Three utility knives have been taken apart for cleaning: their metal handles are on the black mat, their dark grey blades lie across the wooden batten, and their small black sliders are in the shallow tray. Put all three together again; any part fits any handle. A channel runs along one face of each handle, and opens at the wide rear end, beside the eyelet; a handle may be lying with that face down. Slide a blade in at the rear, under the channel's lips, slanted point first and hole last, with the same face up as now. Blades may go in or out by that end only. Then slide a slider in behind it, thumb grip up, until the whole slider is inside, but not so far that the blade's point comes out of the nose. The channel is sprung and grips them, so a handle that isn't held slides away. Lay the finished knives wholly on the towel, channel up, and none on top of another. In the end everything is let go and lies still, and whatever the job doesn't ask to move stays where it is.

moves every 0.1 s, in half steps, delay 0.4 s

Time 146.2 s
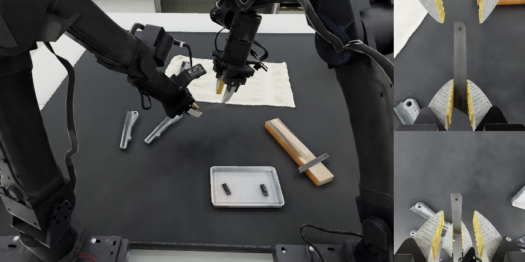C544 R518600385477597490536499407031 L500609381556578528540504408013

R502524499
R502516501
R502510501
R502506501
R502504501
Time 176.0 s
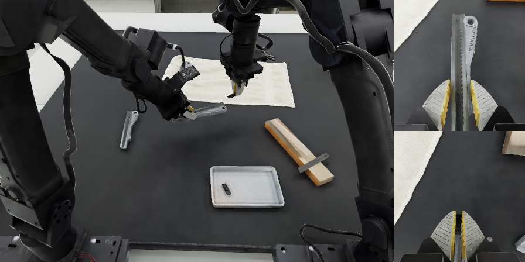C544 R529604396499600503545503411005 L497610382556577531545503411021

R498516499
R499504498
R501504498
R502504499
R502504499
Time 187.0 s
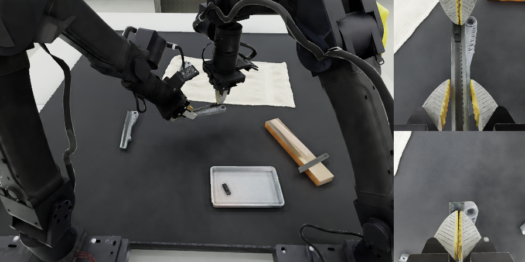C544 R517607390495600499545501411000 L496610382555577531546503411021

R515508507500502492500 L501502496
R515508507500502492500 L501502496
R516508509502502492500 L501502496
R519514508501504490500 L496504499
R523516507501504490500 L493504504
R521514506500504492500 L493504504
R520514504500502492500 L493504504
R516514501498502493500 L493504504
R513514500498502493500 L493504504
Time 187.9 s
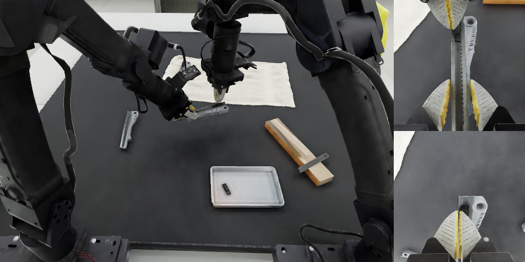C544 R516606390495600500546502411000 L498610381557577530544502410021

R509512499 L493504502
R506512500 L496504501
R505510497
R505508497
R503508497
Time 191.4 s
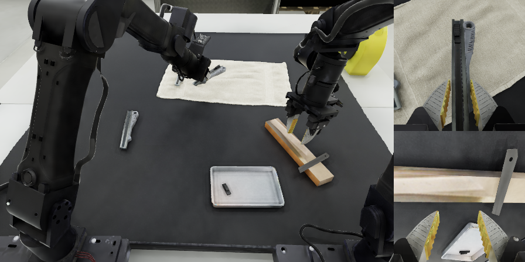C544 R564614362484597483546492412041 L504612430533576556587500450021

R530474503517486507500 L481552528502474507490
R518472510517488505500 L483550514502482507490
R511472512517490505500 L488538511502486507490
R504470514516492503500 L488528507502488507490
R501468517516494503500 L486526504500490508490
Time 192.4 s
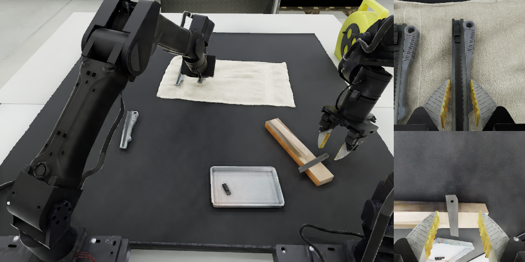C544 R580617354479596480550493414041 L503620447510576564599500484021

R496484513508498502500 L485522500498494508490
R496492511 L486520498496494505490
R496494511 L491518495497496503490
R499494510 L489518495
R500496508 L489516495
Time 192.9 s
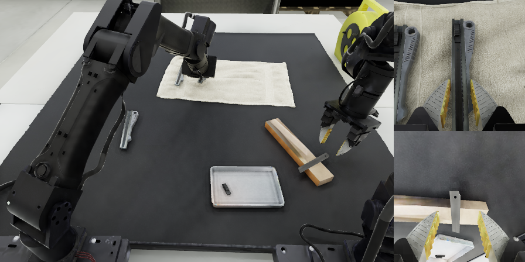C544 R580614355479597485551497414041 L503621447508575565599502486021

R499498504 L491514495
L491514495
L491512495
L491512495
L491512495
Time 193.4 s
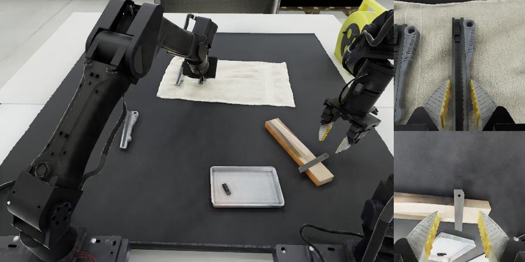C544 R580613356478597486552499414041 L503622447507575566599502487021

L491512495
L491512495
L493510496
L494506498
L494506498
L494506498
L494506498
L496504499
L496504499
L496504499
L496502499498500501530
L496502499498500501530
L501498502500502500523
L520492502502508494500
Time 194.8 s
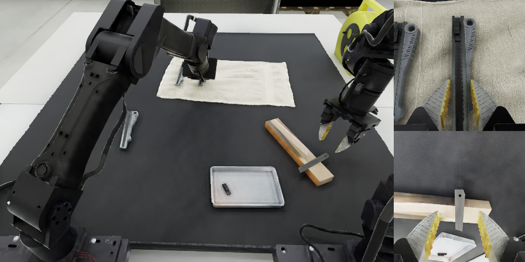C544 R580613356478597486552499414041 L503622447506575566599503487021

L520492502502508494500
L519494500501506496500
L517492499501506496500
L516490501501506496500
L516468501501506496500
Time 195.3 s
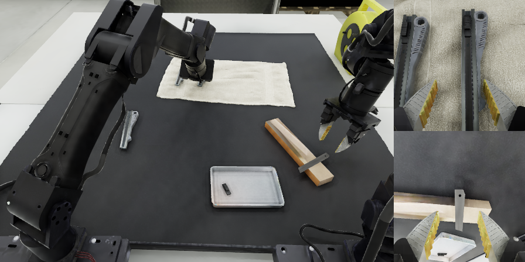C544 R580613356478597486552499414041 L500624447502577564599505490050

L516446501501506496500
L516404501504506495500
L518366503506506495500
L511332491509506492500
L510300488518506489500
L501292463526504485500
L489304434527504485500
L479342412525504487500
L476376401522504488500
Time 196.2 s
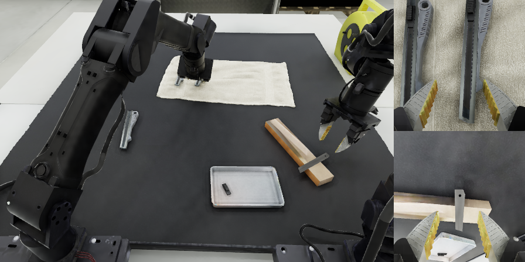C544 R580613356478597486552499414041 L497621441498584555599509489050

L468404398519502487500
L464418399519500487500
L456430405521498487500
L448442409521494487500
L440460415518490489500
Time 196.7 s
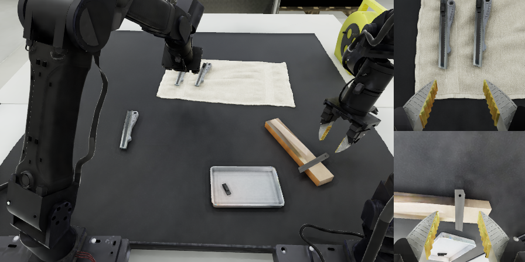C544 R580613356478597486552499414041 L488605422499582557599508490050

L429474424518486489500
L421484430518484489500
L420488432517484491500
L427488438519484491500
L435486447519486491500
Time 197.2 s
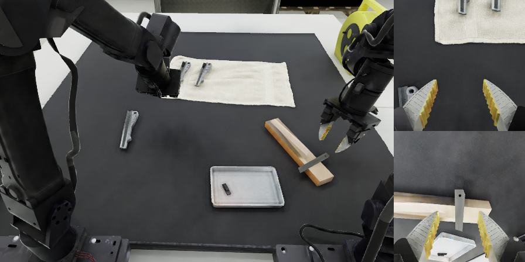C544 R580613356478597486552499414041 L474608397498582557599507492050

L449482461519488491500
L460476475519492491500
L481468494519496491500
L492462506519500493500
L506456521521502494500
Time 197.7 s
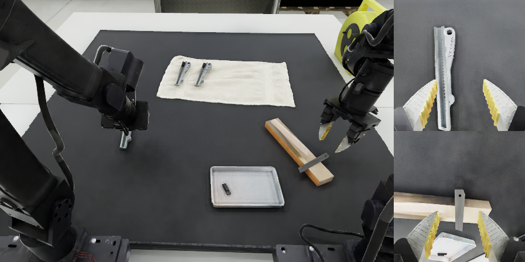C544 R580613356478597486552499414041 L455617377492583555600507504050

L512452529521504492500
L515452532521504492500
L515452532521504492500
L516452530521504494500
L516452530519504493500
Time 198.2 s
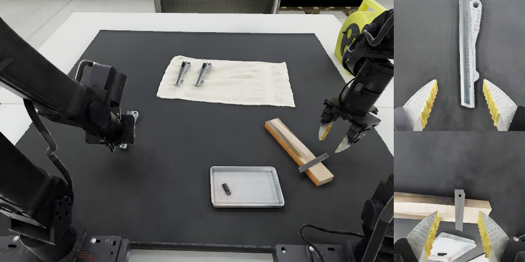C544 R580613356478597486552499414041 L448620370489583554599507509050

L513460525516504495500
L513472521512504495500
L509482513507502498500
L506488508
L506490508
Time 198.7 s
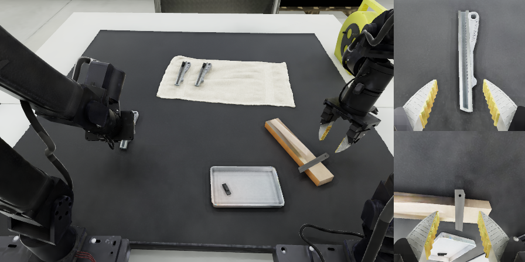C544 R580613356478597486552499414041 L449617372490581558599505509050

L504492507
L501496504
hold
hold
hold
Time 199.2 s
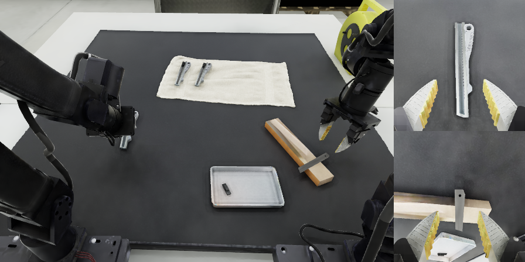C544 R580613356478597486552499414041 L450615374492578561600504508050

hold
R500510500500500500493 L501512502
R501520498500500500493 L504524507
R500536494 L505542512498498499500
R498550487 L505558510496496501500
R495554475493498502500 L503556505494496500500
R495550475491498503500 L500550500494496500500
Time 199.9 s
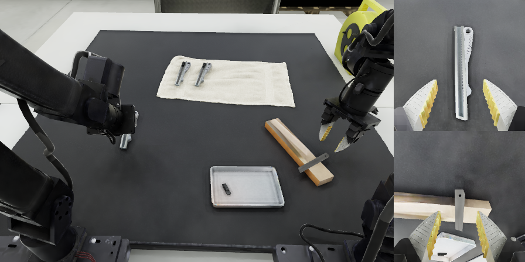C544 R580613356478597486552499414037 L450614375492578562600503508050

R496540478493498502500 L498536501
R496536480493498502500 L496532501
R496528480493500502500 L495524496
R496524480493500502500 L495516496
R496520480493500502500 L495510494
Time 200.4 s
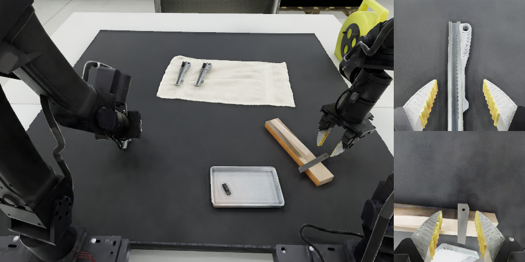C544 R580619357479597489552502414034 L452622379493578562600502509050

R495518482493500502500 L495508496
R497518482493500502500 L495508496
R497518482493498502500 L497508497
R496514484493498502500 L497508495
R499506491 L497506495
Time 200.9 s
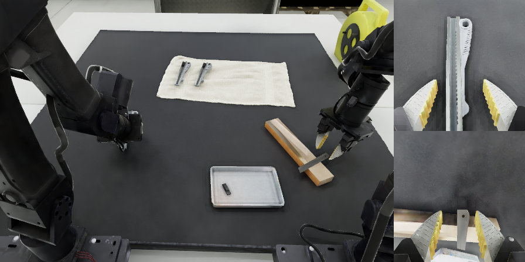C544 R580621357479597489552502414034 L452625379492578562600503509050

R499502496 L495504496
L495504496
L497504495
L499504496
L499502496
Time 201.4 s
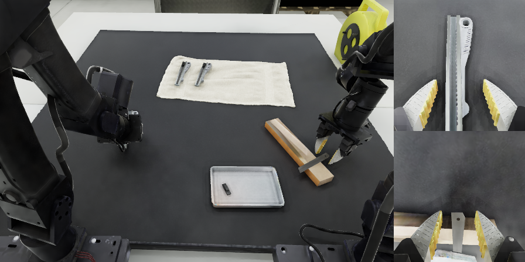C544 R580623355478597486552499415034 L452625379492578562600502509050

L497504495
L497504495
L499504496
L499502496
hold
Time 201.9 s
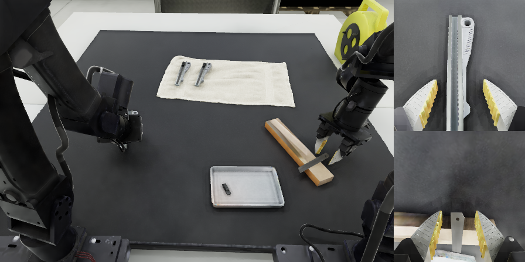C544 R580623355478597486553499415034 L451625379492578562599503510050

hold
R499500502502502501474 L501502498500502500460
R499500502502502501474 L501502498500502500460
R500500500500502500488 L501502498499502502470
L501502498498502501480
L501502498498500501480
L500500500500500500479
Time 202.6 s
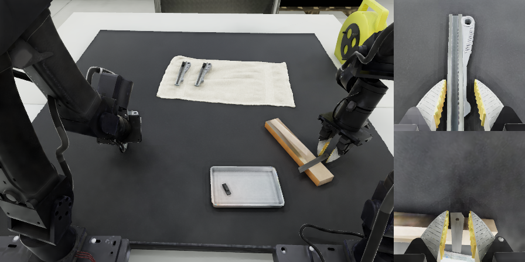C544 R580623355478596485553499415016 L451626379492578562599503510026

R499498502500500500504 L500500500
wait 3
L500496500
L500490500
R501496502 L508466500500508500490
R501494502 L517442505502516501490
R500478506 L550438515507544498490
R500462508 L582438531512568493490
R488452526504506499500 L608440537513588491490
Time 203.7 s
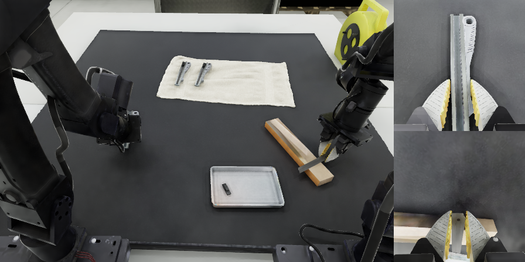C544 R580623355478596485552499415013 L451625378491579561599503510022

R478444545509512499500 L620444532513600491490
R459446571509520497500 L625442530515606492490
R443452585509526497500 L626444526515610492490
R432460592507532498500 L626450520513610491490
R430470585500536500500 L626448518514612488490
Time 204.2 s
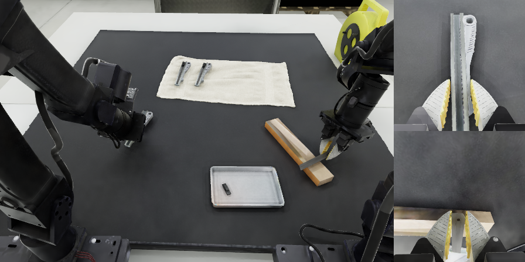C544 R579620355477596483551497414013 L459621376508582556598504480022

R431476581498538501500 L622444518517608486490
R431474581498538499500 L618442517517604484490
R436478572498534499500 L607446514520590483490
R439480563498530499500 L592450514520576481490
R445490544496526499500 L570456511518556482490
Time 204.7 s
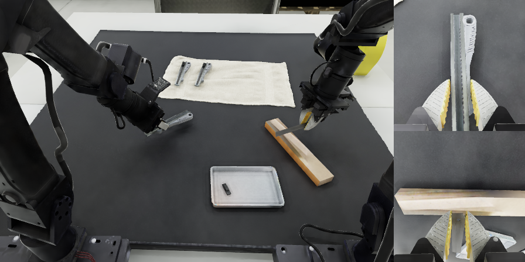C544 R570612371477597492540502408013 L477618379538584540572501430022

R444496531496520499500 L555460511515542484490
R447504515496514499500 L541464510513528485490
R451508508498510499500 L533468510510518486490
R463508503498506499500 L528470511509512486490
R472506502 L526472510506510487490
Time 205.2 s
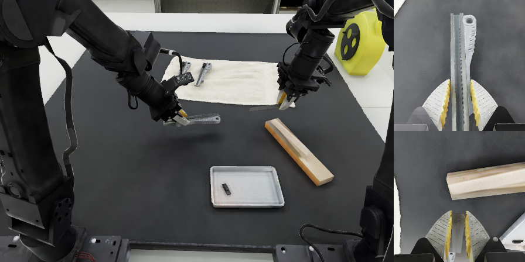C544 R556608386476597498521503402013 L493614380555582516527500404022

R482504503 L526472510506508487490
R486502504 L526472512506508487490
R491502503 L520476508505506489490
R491502503 L515484507504504493490
R491500503 L508492502
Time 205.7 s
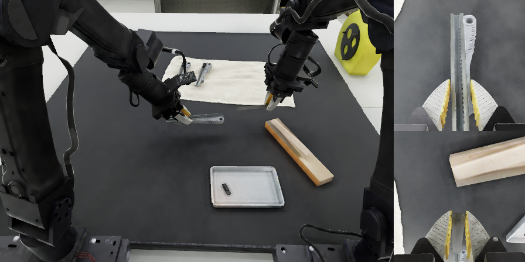C544 R549609386476597497516501401013 L495613380557581514521502402022

R491500503 L503496503
R493500504
R497500503
hold
hold
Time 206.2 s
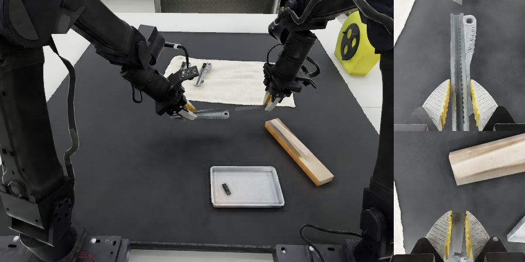C544 R548609386476597497515500401013 L497610381562578513518503402021

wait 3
R499498502
R497496503498496499500
R495496503496494499500
R496498501496494499500
R499500496496494499500
R502500494
R502500494
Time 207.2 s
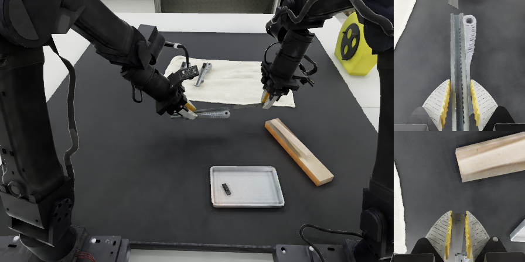C544 R547609388476597498516502401013 L498610381562577514517503402021

R502500494
R502500492
R502500494
hold
hold
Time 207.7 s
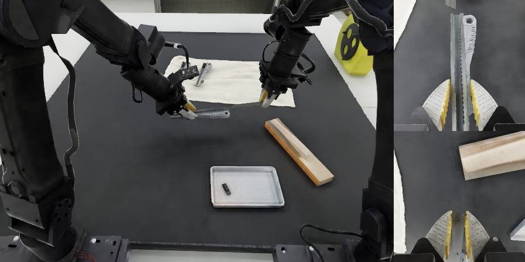C544 R546609389476597497517501402013 L498610381562577514517503402021

hold
hold
hold
R499502498
hold
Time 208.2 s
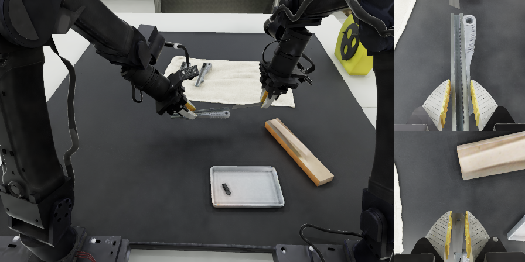C544 R546609388477597495519500402012 L498610381562577514517503402021

R497502497
R497502497
R499502498
R499502498
hold
R501502496
R499502496
R502502494
R501502496
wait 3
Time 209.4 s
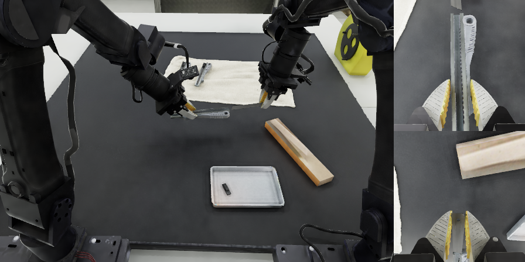C544 R546609388477597495520500402012 L498610381562577514518503402021

hold
R499498502
R499498504
R498498506
R498498506
R498498508
R498498508
R498498508
R498498508
R498498508
R498498508
R498498506
R499500504
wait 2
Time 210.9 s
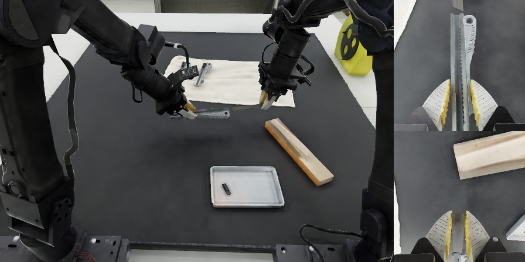C544 R546609387477597494519499402012 L498610381562577514518503402021

hold
hold
hold
hold
R494500500
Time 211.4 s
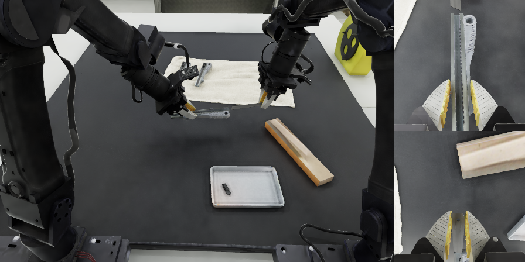C544 R546609388477597495519500402012 L498610381562577514518503402021

R488500498
R490500497
R489500496
R489500496
R487500496
R486500498
R484500497
R484500497
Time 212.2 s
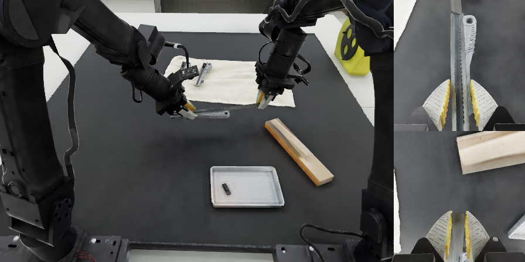C544 R544609388477597495520499402012 L498610381562577514518503402021

R482502497
R483502495
R483502495499502502500
R483502495
R483502495499504502500
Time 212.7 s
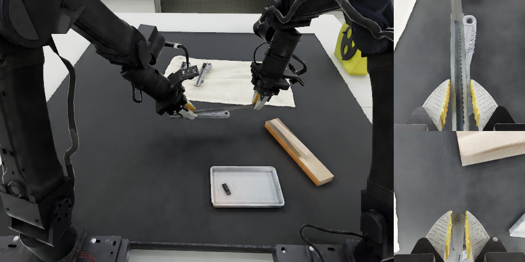C544 R541609387477597494519499402012 L498610381562577514518503402021

R485502495
R483502493
R484504491
R484504491499504502500
R484504491
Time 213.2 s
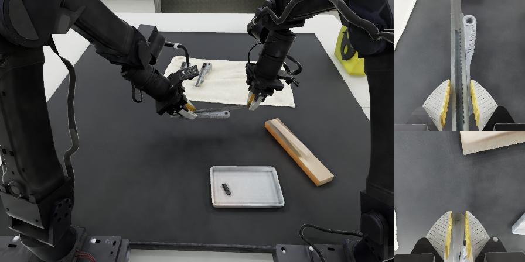C544 R537609387477597495519499402012 L498610381562577514518503402021

R485504489
R488504490
R495504490
R499504491
R500504492
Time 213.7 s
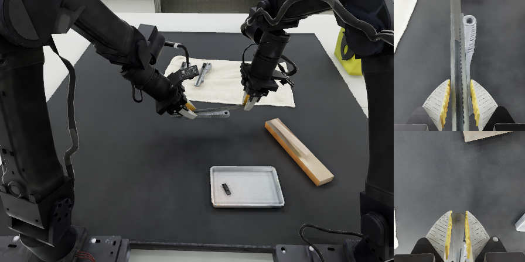C544 R534609386477597496518500402012 L498610382562577514518504402021

R500504492
R500504492
R500502492
R502502492
R504500495
R503498497
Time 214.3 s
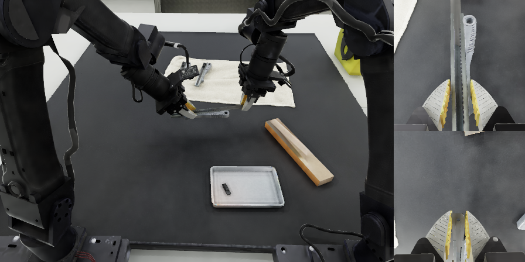C544 R533609386477597496517500402012 L498610382562577514518504402021

R505496497
R505496497
R504496499
R504496499
R504496501
R504496501
hold
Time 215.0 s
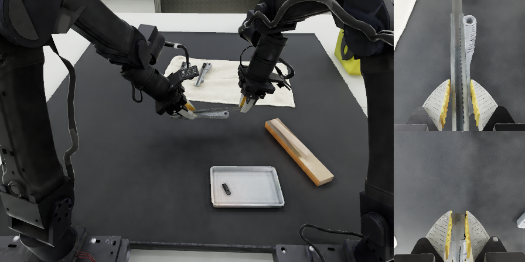C544 R532610385475597495517499401012 L497610382561578514518504402021

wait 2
R501498502502500501518
R501498502502500501518
R498498501502500501511
R495494503
R495494503
R497494503
R505496504
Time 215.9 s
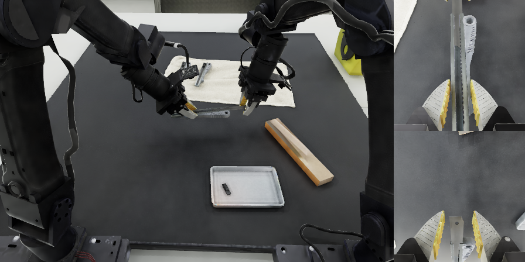C544 R533610385476597495517499401029 L498609382562577514517504402021

R511498505
R529504513499496502500
R551508524
R543510536
R521514546
R500520535
